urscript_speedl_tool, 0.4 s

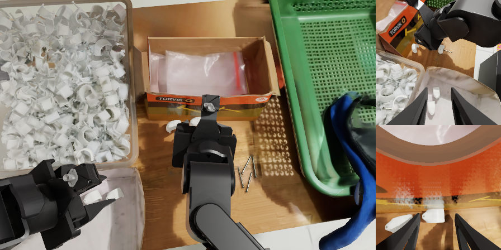R 89 690 214, 3 70 72, 100 0 -4, 48. L -68 574 77, 68 67 31, 41 0 -91, 32. Camera 709, 9 95 30, 100 -9 0

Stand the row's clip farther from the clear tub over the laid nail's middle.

speedl(in_tool([-0.002, -0.002, -0.001, 0.00, -0.01, 0.01]), a=5) # right
rq_move(135) # right
speedl(in_tool([0.000, 0.000, 0.000, 0.00, 0.00, 0.00]), a=5) # left
rq_move(171) # left
